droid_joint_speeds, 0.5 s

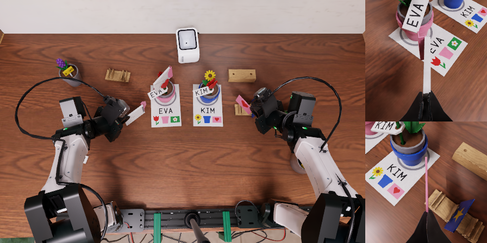R joints -9 79 42 -15 -32 -36, 345 -216 141, 60 43 -68, 62 -79 4, 2. L joints 15 83 44 -26 45 55, 325 214 128, 47 -59 -65, -77 -63 2, 6. Camera 32 51 926, 33 -3 -94, -2 -100 3

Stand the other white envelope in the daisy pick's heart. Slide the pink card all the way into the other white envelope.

[0.18, 0.15, 0.19, -0.24, -0.15, -0.32, 1.00, -0.08, -0.11, 0.01, -0.58, 0.10, 0.58, 1.00]
